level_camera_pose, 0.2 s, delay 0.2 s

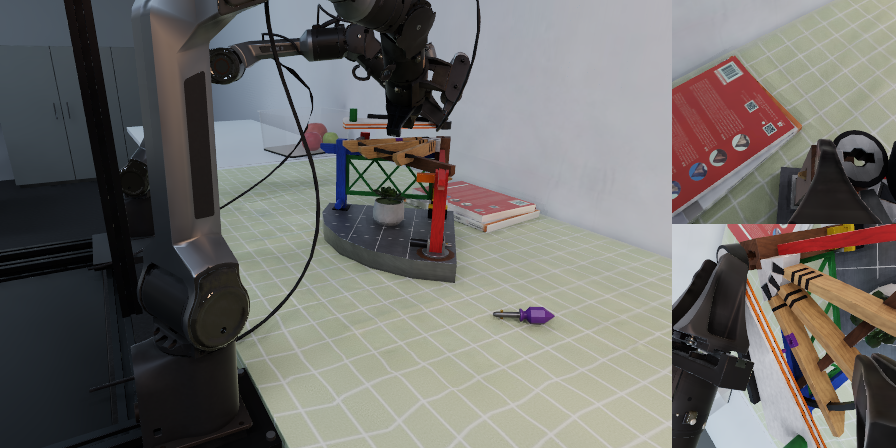R 119 94 757, 17 67 72, -30 73 -61, 0. L 202 102 885, 76 63 -14, -18 0 -98, 29. Camera 337, 0 34 94, 100 0 0
R530523439517567572470573439000 L550525471576563486482500402029

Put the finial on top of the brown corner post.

R529523436517566574453571447000 L551523472578561487484500401000
